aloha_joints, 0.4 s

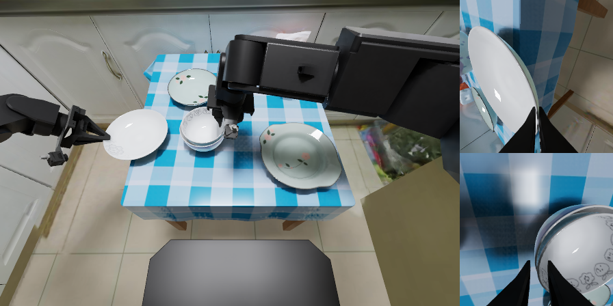R joints -67 8 85 -87 70 75 -49, 540 43 70, -1 19 -98, 1 98 19, 19. L joints 68 -64 -110 70 -43 16 48, 525 369 30, 13 -66 -74, -12 73 -68, 3. Torso joints 200. Base. Camera 218 26 489, 49 1 -87, 0 -100 -1
[1.188, -1.110, -1.924, 1.230, -0.754, 0.287, 0.843, 0.03, -1.172, 0.138, 1.482, -1.517, 1.216, 1.305, -0.848, 0.19, 0.200, 0.000, 0.000, 0.000]

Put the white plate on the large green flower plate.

[1.288, -1.166, -1.929, 1.357, -0.754, 0.153, 0.873, 0.00, -1.215, 0.164, 1.459, -1.545, 1.203, 1.357, -0.869, 0.25, 0.200, 0.000, 0.000, 0.000]
